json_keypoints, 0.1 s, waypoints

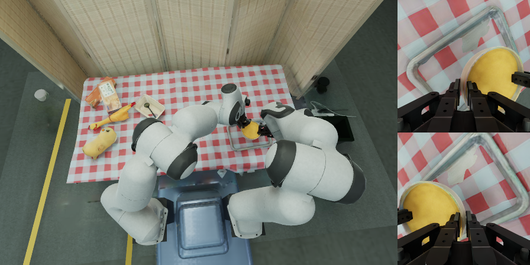R 374 -376 97, 16 32 -93, -45 -82 -36, 8. L 424 -273 102, -15 -33 -93, -42 -83 36, 10. Camera -23 -8 1141, 38 -2 -93, -6 -100 0
{"right": {"points": [354.3, -414.3, 209.3, 380.3, -364.1, 102.5, 367.6, -387.1, 92.3]}, "left": {"points": [442.4, -233.6, 213.9, 417.9, -285.6, 107.5, 430.5, -261.0, 96.7]}}

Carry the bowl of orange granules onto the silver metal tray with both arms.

{"right": {"points": [358.0, -424.0, 181.9, 382.4, -376.0, 74.2, 374.0, -392.6, 66.8]}, "left": {"points": [450.2, -244.5, 179.4, 426.0, -292.3, 71.5, 434.3, -275.7, 64.1]}}
